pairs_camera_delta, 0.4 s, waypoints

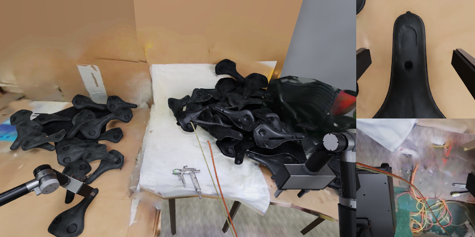R 419 290 645, 0 77 63, 100 1 0, 82. L -445 355 827, 9 58 81, 93 24 -28, 64. Base. Camera 864, 0 -78 -63

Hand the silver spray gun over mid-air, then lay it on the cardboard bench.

R: position x=+0 y=+1 z=+0 rotation rx=+0.0 ry=+0.1 rz=-0.1 | L: position x=+56 y=-72 z=-17 rotation rx=-8.6 ry=+6.2 rz=+10.1 grip=-6 | base forward=+0 left=+0 turn_left=+0.1
